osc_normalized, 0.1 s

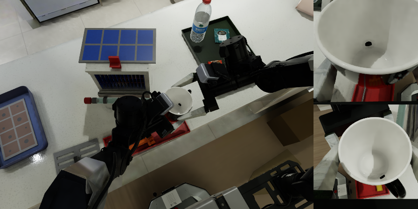R 347 -100 202, 17 90 -39, 98 -21 -4, 88. L 345 -84 165, 19 -89 -42, -98 -20 -1, 84. Camera 174 48 717, 34 -16 -93, -42 -91 0

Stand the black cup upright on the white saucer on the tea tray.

[-0.005, 0.002, 0.004, -0.009, -0.006, 0.003, -0.20, 0.000, 0.000, 0.000, 0.000, 0.000, 0.000, -1.00]
